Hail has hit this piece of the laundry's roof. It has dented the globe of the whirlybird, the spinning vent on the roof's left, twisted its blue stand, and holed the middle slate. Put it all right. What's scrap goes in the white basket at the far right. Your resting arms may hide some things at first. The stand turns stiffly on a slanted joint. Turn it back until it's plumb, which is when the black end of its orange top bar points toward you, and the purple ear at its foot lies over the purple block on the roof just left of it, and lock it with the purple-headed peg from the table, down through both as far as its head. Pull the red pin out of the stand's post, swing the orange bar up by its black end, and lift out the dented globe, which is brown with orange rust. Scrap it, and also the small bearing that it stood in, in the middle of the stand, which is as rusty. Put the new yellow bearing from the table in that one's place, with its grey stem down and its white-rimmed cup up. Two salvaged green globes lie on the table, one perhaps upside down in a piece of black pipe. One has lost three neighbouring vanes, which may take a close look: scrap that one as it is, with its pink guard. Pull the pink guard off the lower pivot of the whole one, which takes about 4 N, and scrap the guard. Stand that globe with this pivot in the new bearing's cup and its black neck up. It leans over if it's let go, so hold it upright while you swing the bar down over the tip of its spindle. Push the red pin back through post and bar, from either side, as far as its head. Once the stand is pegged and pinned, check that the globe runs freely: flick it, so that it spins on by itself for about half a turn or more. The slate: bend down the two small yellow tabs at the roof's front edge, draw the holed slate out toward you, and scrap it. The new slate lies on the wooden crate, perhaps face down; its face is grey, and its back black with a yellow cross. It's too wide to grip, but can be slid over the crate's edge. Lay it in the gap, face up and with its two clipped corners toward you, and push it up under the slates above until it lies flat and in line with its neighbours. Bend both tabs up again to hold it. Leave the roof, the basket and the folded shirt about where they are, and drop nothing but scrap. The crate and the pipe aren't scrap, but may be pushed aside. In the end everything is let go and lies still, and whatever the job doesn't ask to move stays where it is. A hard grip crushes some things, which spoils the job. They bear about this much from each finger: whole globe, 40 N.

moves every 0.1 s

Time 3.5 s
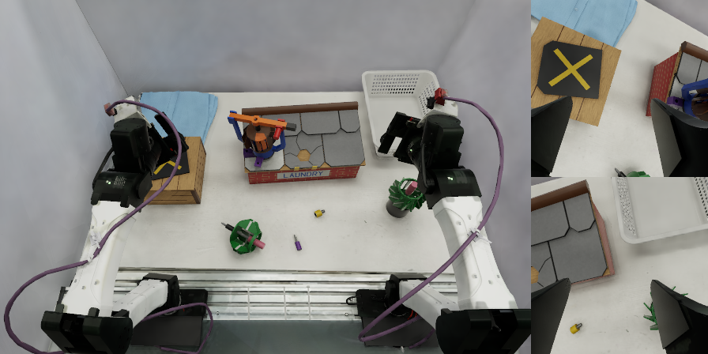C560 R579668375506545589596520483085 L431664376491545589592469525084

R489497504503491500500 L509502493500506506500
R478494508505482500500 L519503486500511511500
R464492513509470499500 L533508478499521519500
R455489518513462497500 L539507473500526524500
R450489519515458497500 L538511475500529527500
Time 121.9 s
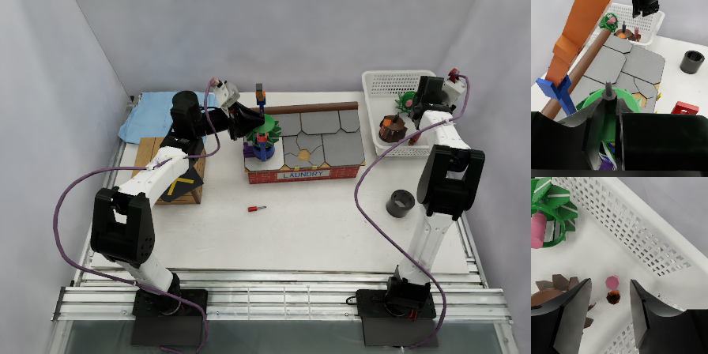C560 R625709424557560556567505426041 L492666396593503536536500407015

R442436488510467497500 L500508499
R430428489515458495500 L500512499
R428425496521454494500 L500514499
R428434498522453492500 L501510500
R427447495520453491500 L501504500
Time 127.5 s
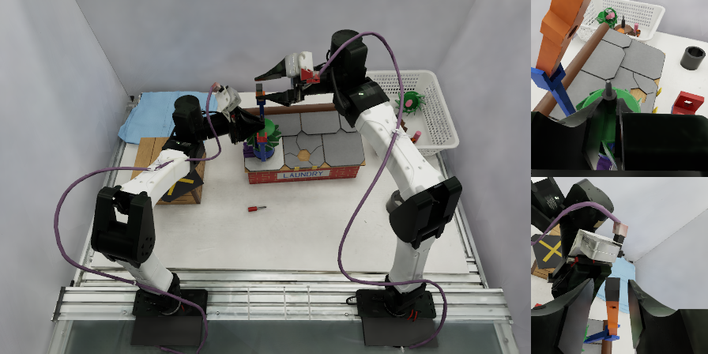C560 R489631386400503496495442581037 L492670395593504536536500407015

R496503506
R498502506
R499501506
R499502506
R499502506
R499502505499502500470
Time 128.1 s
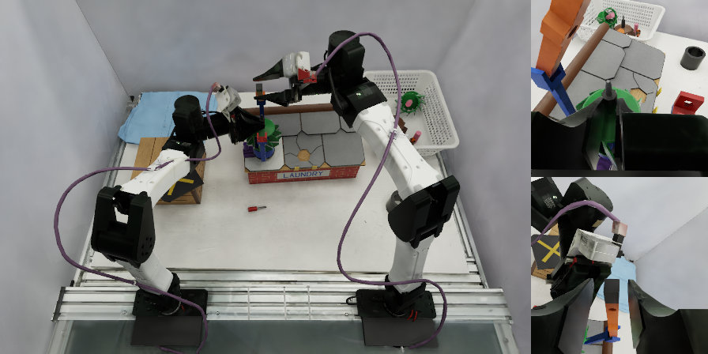C560 R489631386400503497495442582032 L492670395593504536536500407015

R500501503499501500470
R500499501500501500480
R500500499500500500494
R500500499499500500494
R500500499499500500494
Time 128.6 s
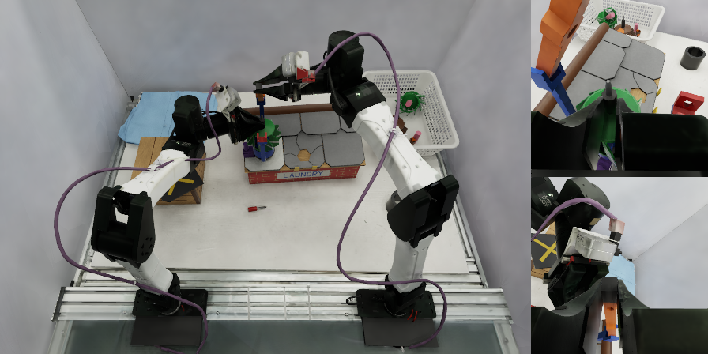C560 R488631387400503498497442582014 L492670395593504536536500407015

R501503494509500501490
R501507489519501502490
R501515481527501502490
R502520477532502502490
R502523477534502502490
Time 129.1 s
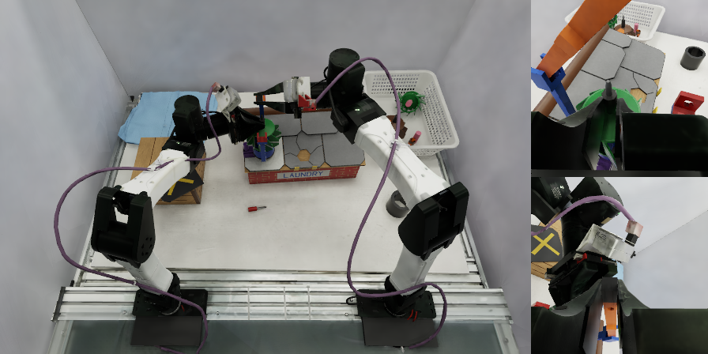C560 R489637381400502498497428569014 L492670395593504536536500407015

R502526478534502502490
R502527481532502502490
R502528483531502502490
R502525487526501502490
R501522489522501501490
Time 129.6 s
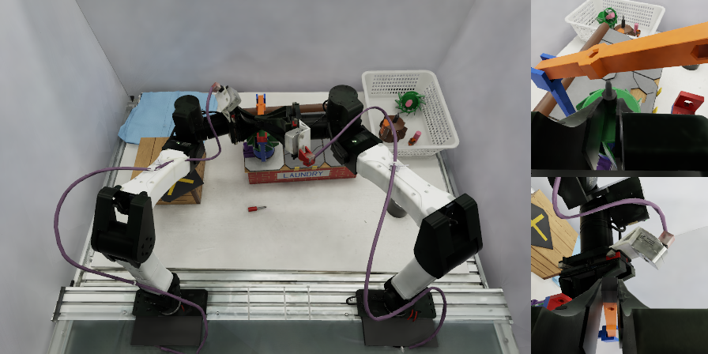C560 R489647374400501498498410543014 L492670395593504536536500407015

R501519492519501501490
R501518493518502501490
R501519493519502501490
R501519494519502501490
R501519495518502501490
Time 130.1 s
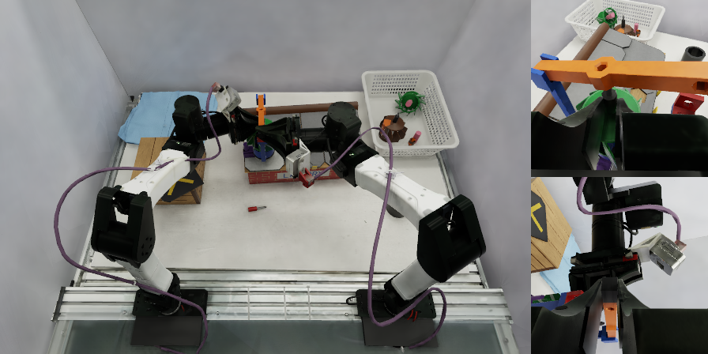C560 R489653371400501498498404529014 L492670395593504536536500407015

R501518496518502501490
R501519496518503501490
R501519497518503501490
R501520497516502501490
R501521498514501500490
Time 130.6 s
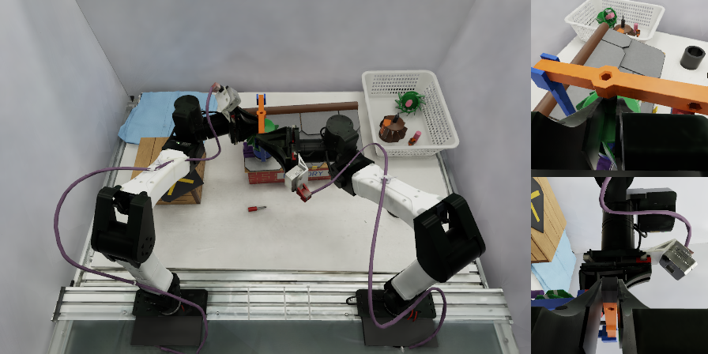C560 R489659370400501499499401514014 L492670395593504535535500406015

R501517498511501500490
R501513499508501500490
R501510499505501500490
R501508499504501500490
R501508499504501500490
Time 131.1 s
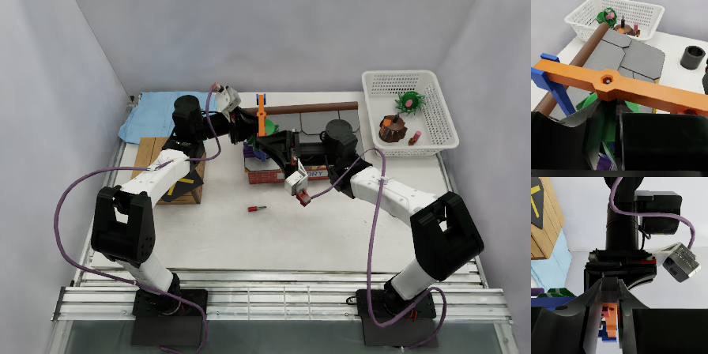C560 R489662370400500499499400507014 L492670395593504535535500406015

R501507499504501500490
R501506499503501500490
R501504499
R501502500
hold
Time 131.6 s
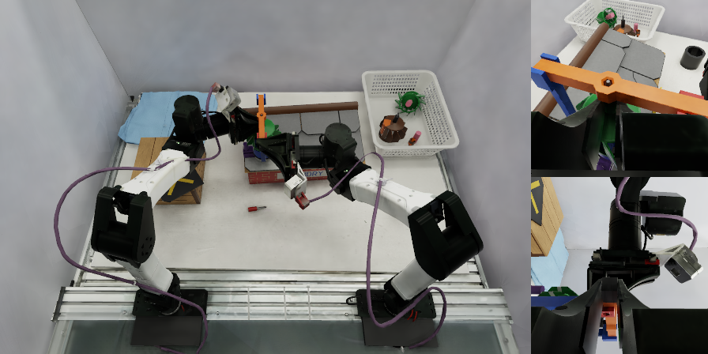C560 R489664370400500500500400503014 L492670395593504535535500406015

hold
hold
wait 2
L500500500500500500522
L500500500500500500522
L500500500500500500519
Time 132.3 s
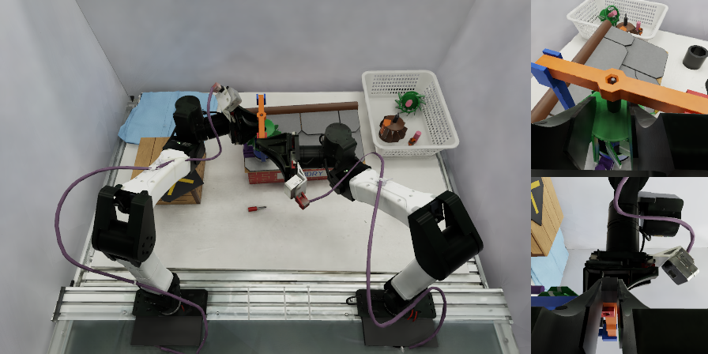C560 R489664370400500500500400503014 L492671396593505537537499407035

L501496496
L501494495502503500500
L500494496502503500500
L500494496
L489494490502503500500
L477495485502504500500
L465499477503504503500
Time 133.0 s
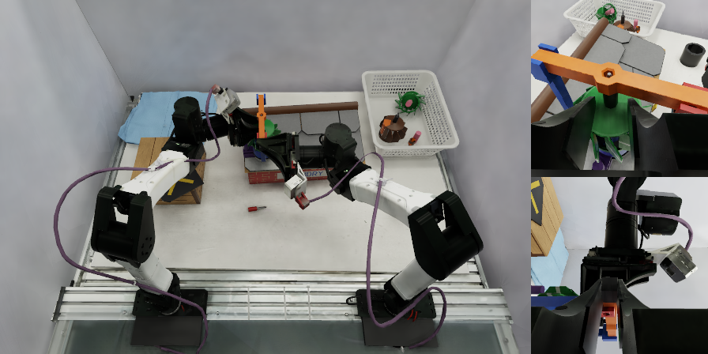C560 R489664370400500500500400503014 L490672394593506535536499407035

L455504474504504505500
L459518464504506512500
L466531455504508518500
R500503499504500500490 L477547446498510522500
R500506499508500500490 L484559441493511524500
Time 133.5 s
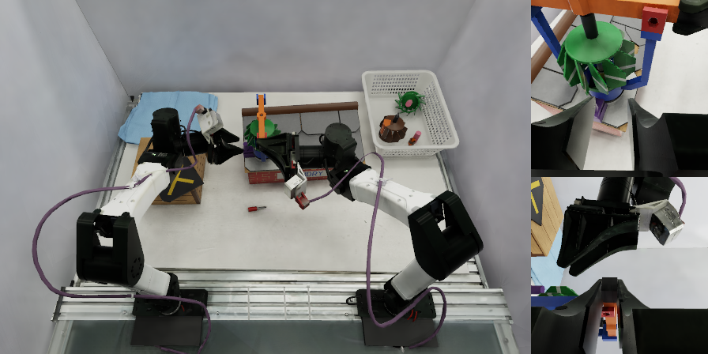C560 R489664370400500500500400503014 L477681382593521531531506405035

R500511499509500500490 L490571446486508525500
R500514500510500500490 L493579452482504525500
R500511500508500500490 L499582461485501526500
R500510500506500500490 L504582468489499527500
R499510500506499500490 L506574478495499524500
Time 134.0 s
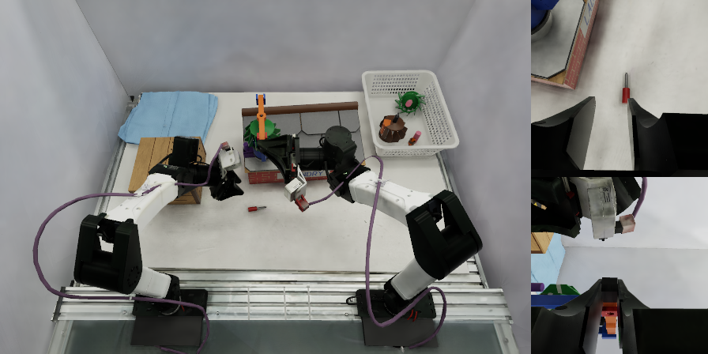C560 R489665370400500501500400499014 L476706366585549520525497403035

R499510500506499500490 L508566487499499520500
R499507499503499499521 L506550496502499513500
R499503499500499499521 L507536501503500508500
R499503499500499499518 L504517507504499503500
L503506510505499501500
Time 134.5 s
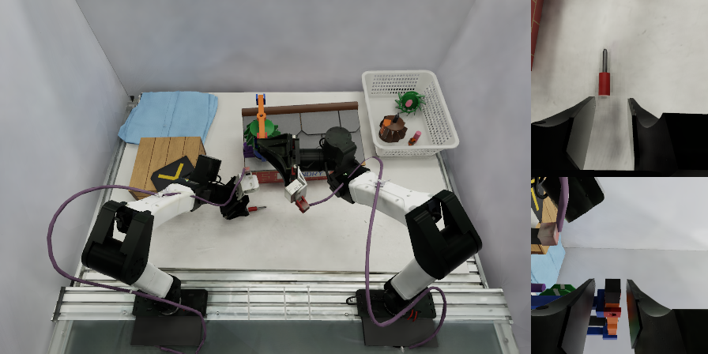C560 R489666369400500500500400498034 L479726358574566514522496403035

R515505501496499498500 L501500509504499500500
R532509501492498497500 L502499506
R547523506479499495510 L502500504
R555531509467501493510 L502500504
R547540510457501492507 L501500503
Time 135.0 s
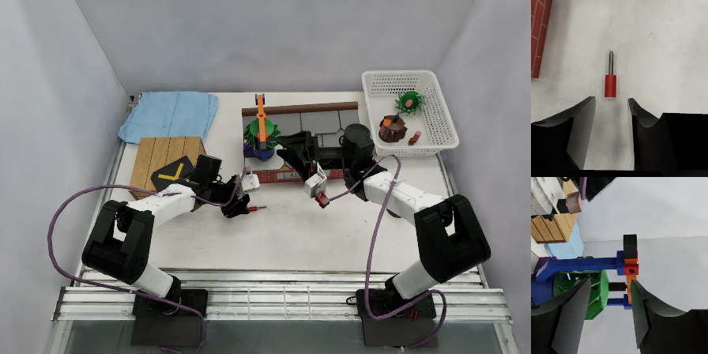C560 R501670372400503501497401511043 L479726360574565517523499403035

R537541508452500493500 L501500502
R526535504451499495500
R521532504451499496500
R514528507450499497500
R510524509451500497500
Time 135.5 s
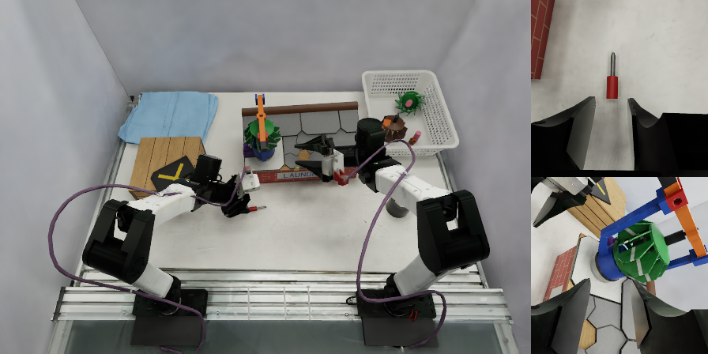C560 R514684376401510501493425566043 L479726361574565517523500403035

R505523508452500498500
R502525506453501498500
R500529504457501498500
R499531504461501499500
R499530506473501500500
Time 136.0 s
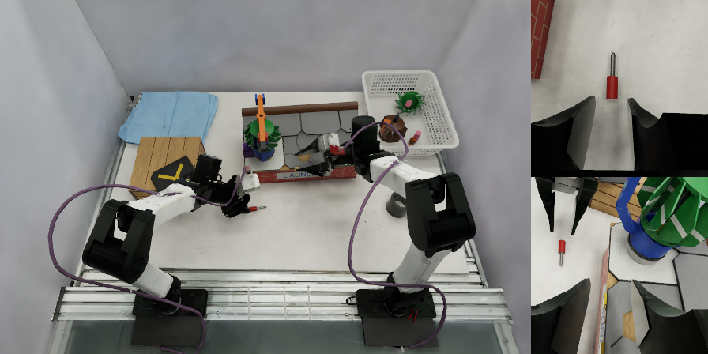C560 R515697378401513498494469595043 L479726360574565517523500403035

R499528507483500500500
R499522509493499501500
R500519508498499501500
R500510507
R500503506502499502500
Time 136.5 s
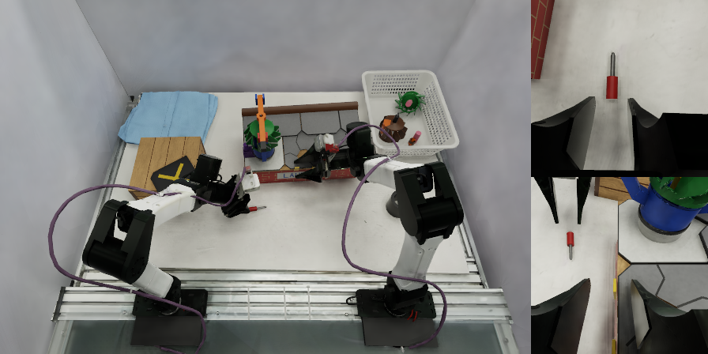C560 R514706380401514498495482598043 L479726360574565517523500403035

R500499504502498502500
R500499503502498502500
R501500503
R501499503
R500499503
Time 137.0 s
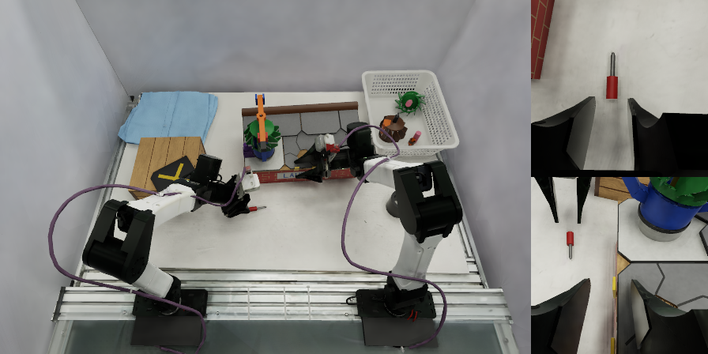C560 R515707380401513497495482598043 L479726360574565517523500403035

R499497503
R499497503
R499497503
R500497502
R500498501
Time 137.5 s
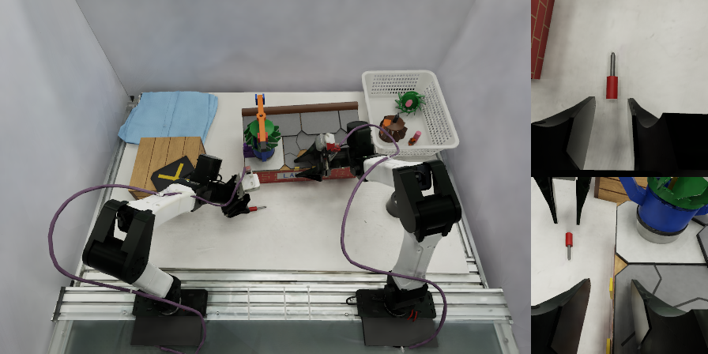C560 R515706381401512496494481598043 L479726360574565517523500403035

hold
hold
hold
R500500500 L504509503
R500500500 L508517506501500499500
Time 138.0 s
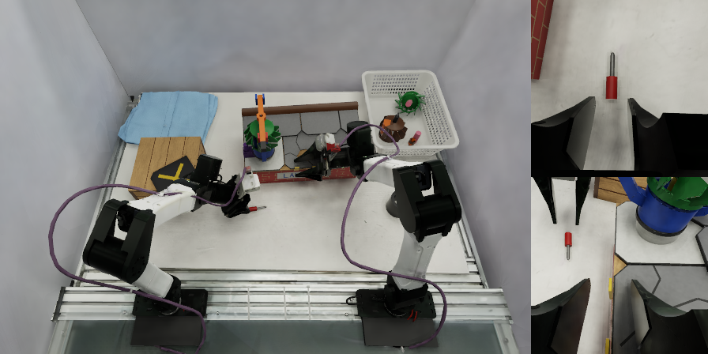C560 R515706381401512496494480598043 L480726360574565517523499403035

L509521506
L508520506
R500501500500501500460 L506514505503500499500
R500501500500501500460 L506511505
R500501500500501500471 L504507504
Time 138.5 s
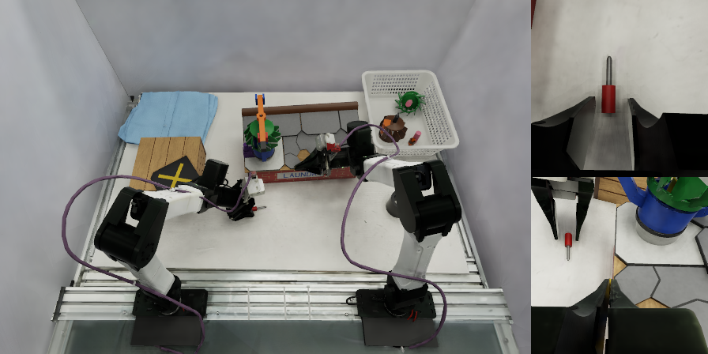C560 R514706381401511496494480598003 L482734361574566515522498402035

L502504503
L501501503
L500500503
L500501502
hold
